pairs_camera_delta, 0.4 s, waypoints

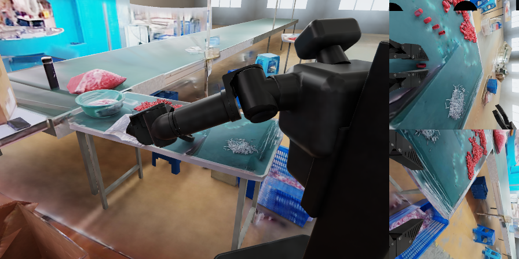R 516 -32 1188, -34 19 92, 91 -17 37, 108. L -21 43 1215, 72 28 64, 51 41 -75, 22. Camera 635, 1 -88 -47

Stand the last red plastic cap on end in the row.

L: position x=-1 y=+1 z=+0 rotation rx=-0.1 ry=+0.2 rz=-0.3 grip=-22
